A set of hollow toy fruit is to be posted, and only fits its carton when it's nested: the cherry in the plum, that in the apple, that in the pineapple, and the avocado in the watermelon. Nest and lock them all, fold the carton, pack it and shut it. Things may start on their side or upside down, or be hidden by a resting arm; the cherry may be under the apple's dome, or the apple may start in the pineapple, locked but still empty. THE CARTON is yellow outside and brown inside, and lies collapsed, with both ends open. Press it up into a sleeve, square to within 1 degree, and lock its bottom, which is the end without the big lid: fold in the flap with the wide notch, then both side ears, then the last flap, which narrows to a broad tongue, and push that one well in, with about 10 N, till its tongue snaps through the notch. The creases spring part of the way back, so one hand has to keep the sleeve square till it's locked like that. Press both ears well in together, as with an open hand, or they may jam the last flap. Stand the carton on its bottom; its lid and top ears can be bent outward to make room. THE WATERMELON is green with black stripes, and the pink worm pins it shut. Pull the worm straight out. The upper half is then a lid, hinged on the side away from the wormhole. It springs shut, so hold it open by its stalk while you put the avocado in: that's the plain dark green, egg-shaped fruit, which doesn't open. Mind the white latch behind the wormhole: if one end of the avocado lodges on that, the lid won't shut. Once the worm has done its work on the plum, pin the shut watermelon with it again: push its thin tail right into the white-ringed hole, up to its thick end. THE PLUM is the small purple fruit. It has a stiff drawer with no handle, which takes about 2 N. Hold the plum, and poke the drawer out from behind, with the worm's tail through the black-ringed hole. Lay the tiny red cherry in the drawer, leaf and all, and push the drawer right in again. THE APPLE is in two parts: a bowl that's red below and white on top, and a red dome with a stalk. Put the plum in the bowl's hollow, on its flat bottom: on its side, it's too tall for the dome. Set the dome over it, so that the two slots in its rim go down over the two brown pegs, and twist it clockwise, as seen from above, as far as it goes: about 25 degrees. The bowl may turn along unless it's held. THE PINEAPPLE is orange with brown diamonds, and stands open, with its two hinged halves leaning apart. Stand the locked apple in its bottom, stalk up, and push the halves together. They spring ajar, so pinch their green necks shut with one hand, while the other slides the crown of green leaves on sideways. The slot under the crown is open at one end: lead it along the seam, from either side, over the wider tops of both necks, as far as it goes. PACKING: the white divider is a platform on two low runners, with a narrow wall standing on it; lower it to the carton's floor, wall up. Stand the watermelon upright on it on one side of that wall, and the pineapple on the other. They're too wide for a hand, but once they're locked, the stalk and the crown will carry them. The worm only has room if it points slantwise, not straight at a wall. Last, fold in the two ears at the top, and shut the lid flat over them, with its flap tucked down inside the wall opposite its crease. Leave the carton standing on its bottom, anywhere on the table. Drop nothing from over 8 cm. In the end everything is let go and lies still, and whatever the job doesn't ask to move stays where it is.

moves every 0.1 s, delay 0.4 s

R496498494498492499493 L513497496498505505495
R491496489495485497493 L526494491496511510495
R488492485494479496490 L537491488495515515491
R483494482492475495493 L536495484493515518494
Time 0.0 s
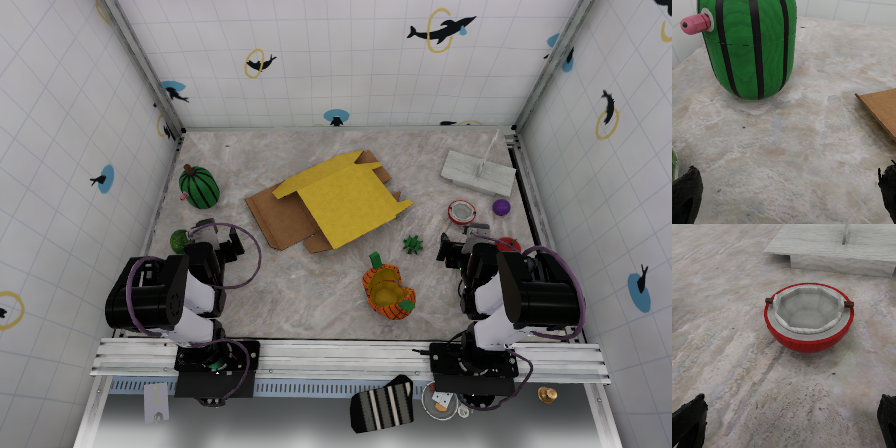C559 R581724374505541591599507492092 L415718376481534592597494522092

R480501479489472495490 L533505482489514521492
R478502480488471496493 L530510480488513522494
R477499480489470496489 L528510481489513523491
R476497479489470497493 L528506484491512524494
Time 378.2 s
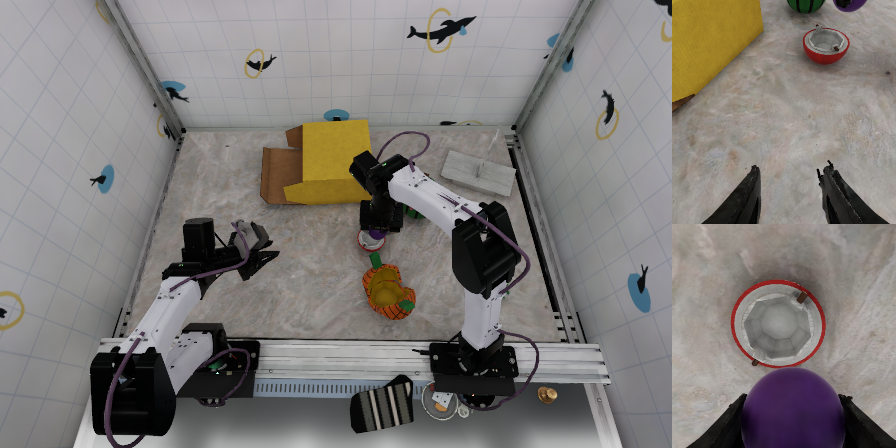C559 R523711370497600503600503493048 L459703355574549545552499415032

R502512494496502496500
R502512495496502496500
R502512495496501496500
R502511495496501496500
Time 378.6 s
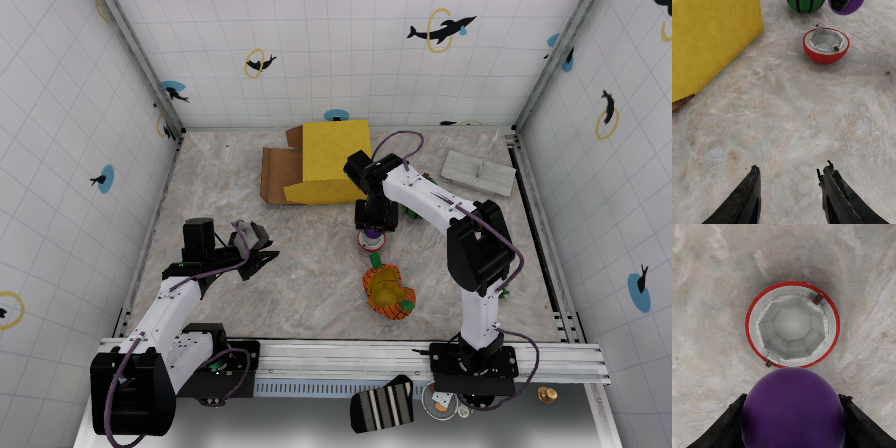C559 R521711371497600503600503493048 L459703355574549545552499415032

R502507497497501497500
R502502498
hold
R501499501
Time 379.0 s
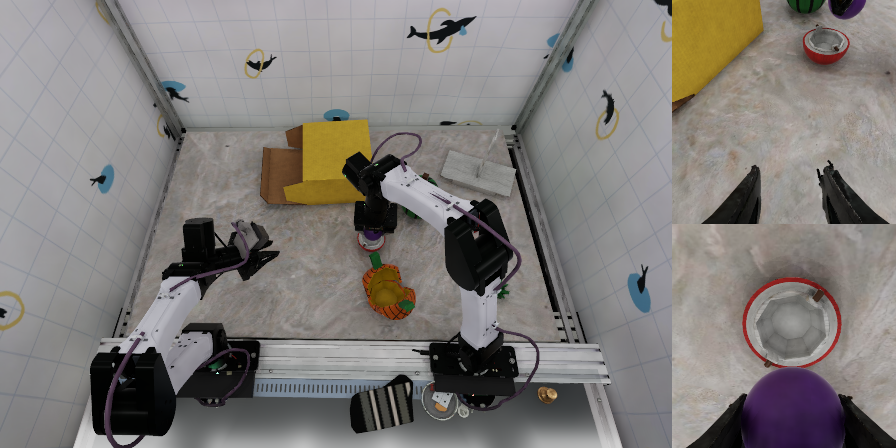C559 R521713370498600500600502492048 L459703355574549545552499415032

R501499502
R500499502
hold
hold
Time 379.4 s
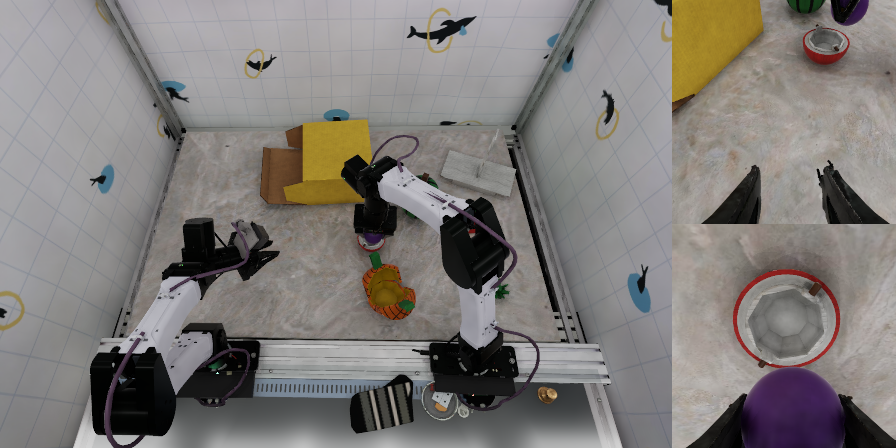C559 R521714369500600498600500491048 L459703355574549545552499415032

hold
hold
R501505507501499500500
R500510514
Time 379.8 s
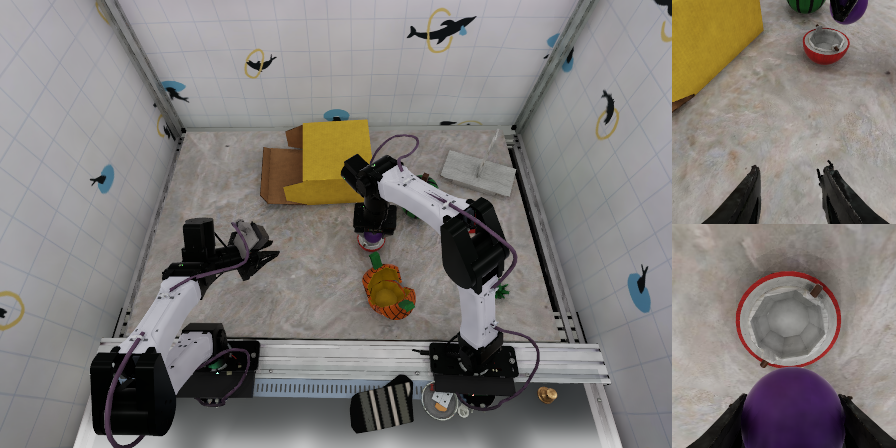C559 R521714369500600498600500491048 L459703355574549545552499415032

R499510514
R498511517
R499509519503499502500
R499507519504500502500
R499508516504499502500
R498508513504499502500
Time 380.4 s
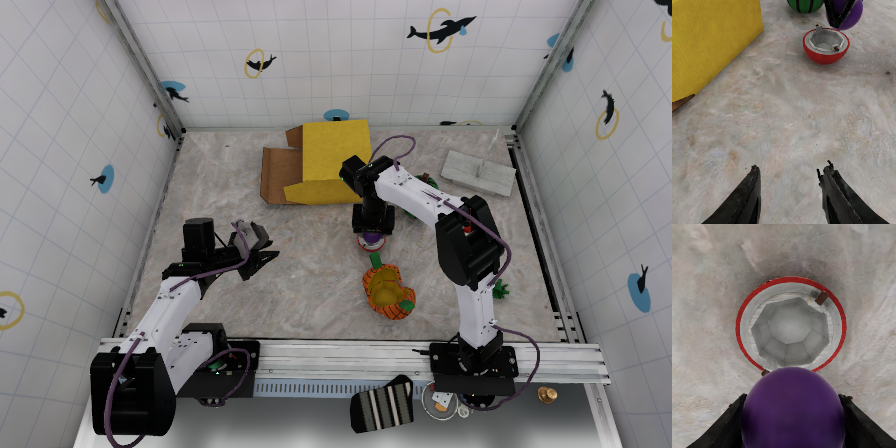C559 R520716370501600497600498491048 L459703355574549545552499415032

R498509511504499502500
R499511510503499502500
R500511508
R503514505
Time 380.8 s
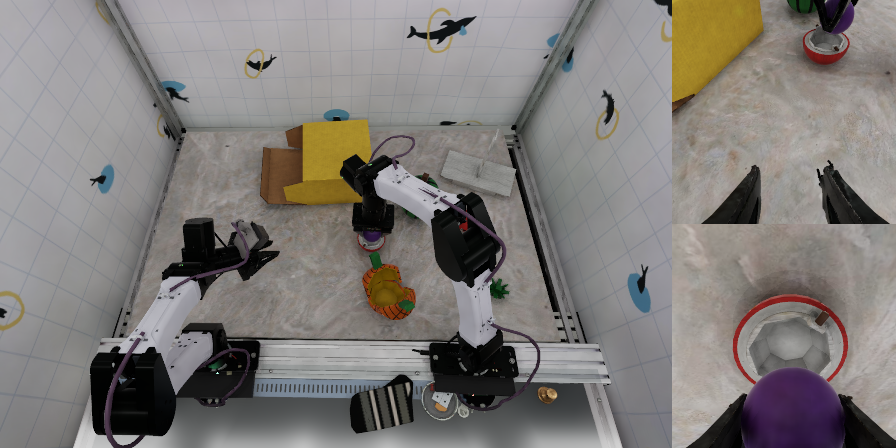C559 R520718372501600497600498491048 L459703355574549545552499415032

R504515502500499500500
R505515501
R504512502
R504510503
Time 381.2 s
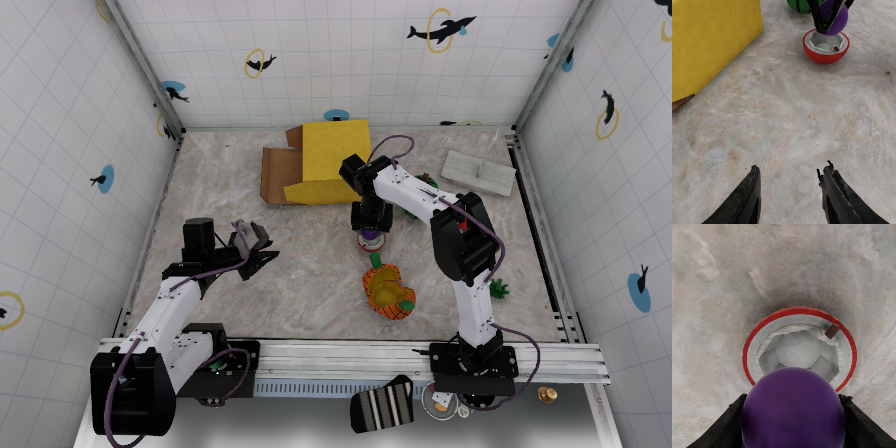C559 R519719374500600499600500491048 L459703355574549545552499415032

R503509503
R503509503
R503509503
R503507503
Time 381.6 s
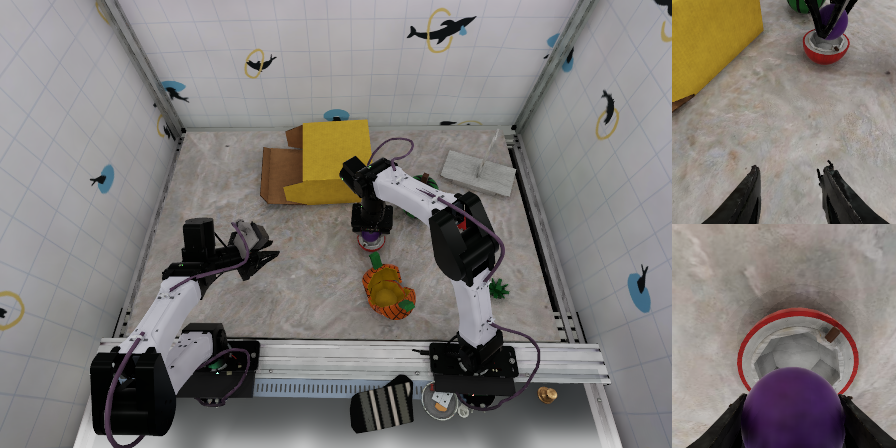C559 R520721374500600498600500491048 L459703355574549545552499415032

R502504502
R500502501
hold
hold
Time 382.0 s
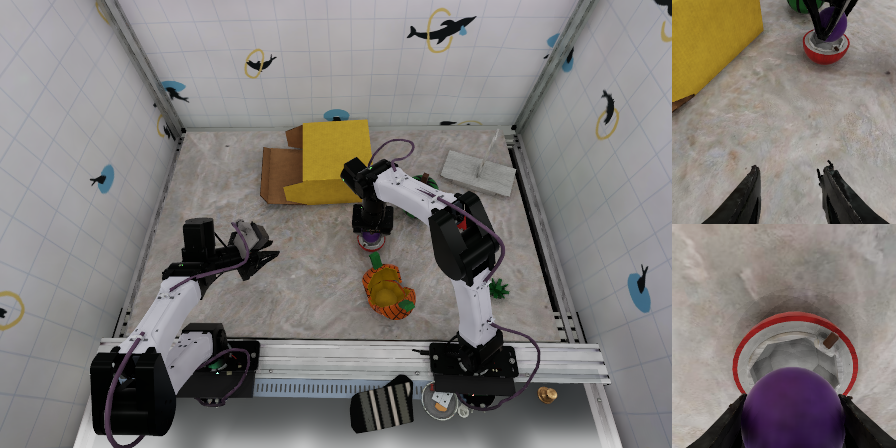C559 R520722374500600498600500491048 L459703355574549545552499415032

hold
hold
hold
R500500500
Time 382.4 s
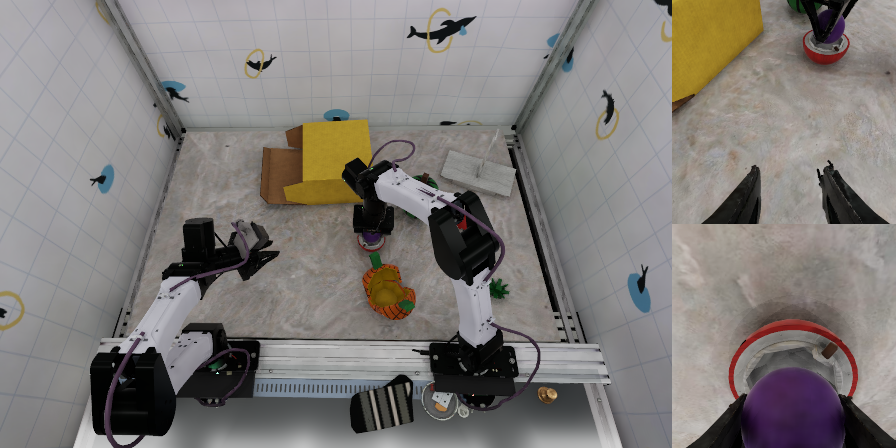C559 R521723375500600499600500492048 L459703355574549545552499415032

R499502500
R500503500
R500504499
R500504499
R500503500
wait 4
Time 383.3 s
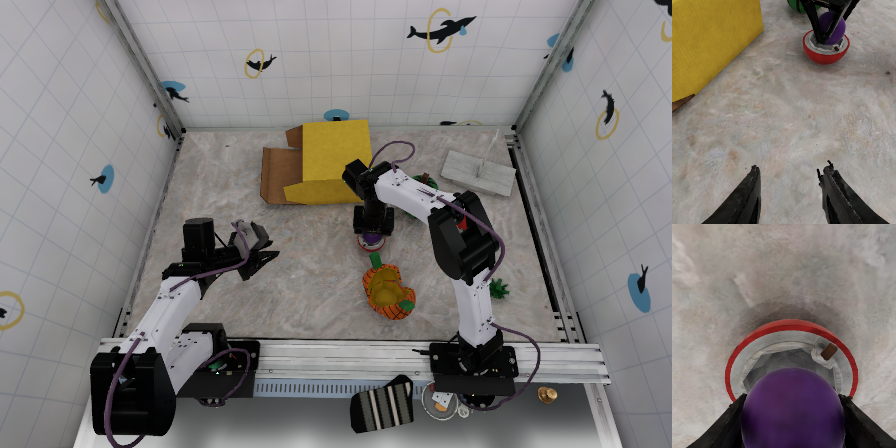C559 R521724374500600499600500492048 L459703355574549545552499415032

hold
R500501500500500500514
hold
R500500500500500500495
R500500500500500500494
R500500500500500500494
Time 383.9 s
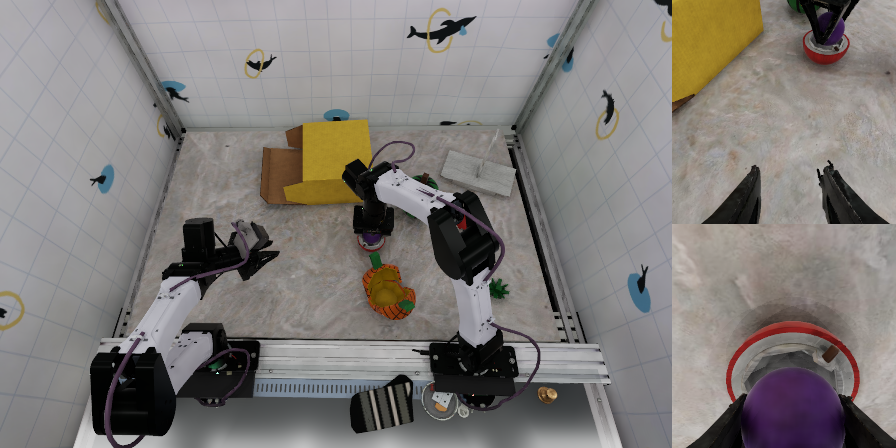C559 R521724374500600499600500492050 L459703355574549545552499415032

hold
R500500500500500500495
hold
hold
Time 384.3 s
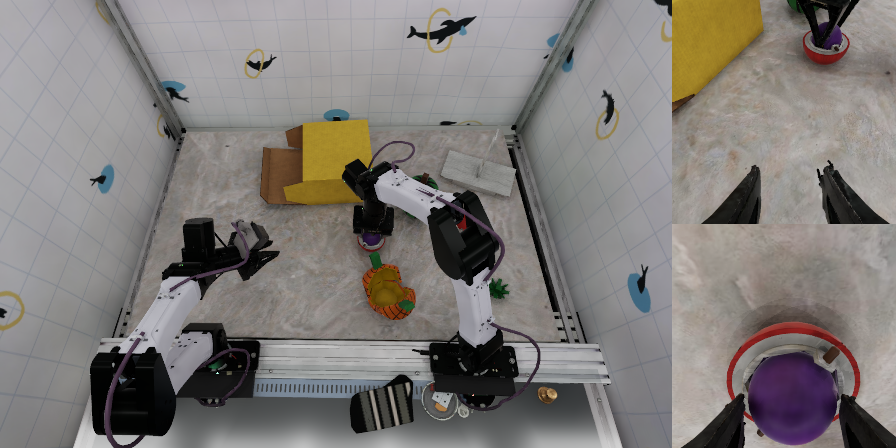C559 R521724375500600499600500492051 L459703355574549545552499415032

hold
hold
hold
hold
